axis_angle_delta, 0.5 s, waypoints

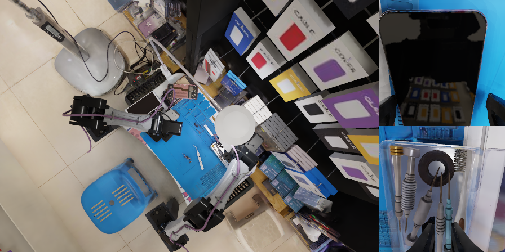R 429 -187 67, -1 9 -100, 100 9 0, 13. L 234 81 22, 0 -1 -100, 20 -98 1, 80. Camera 306 -35 1195, 3 4 -100, 82 -58 0

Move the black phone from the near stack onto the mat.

right position: 0.0 0.0 0.0; gripper: 1.3
left position: -0.2 0.3 -0.5; rotation: 0.79 0.61 0.05 1.2; gripper: 6.1
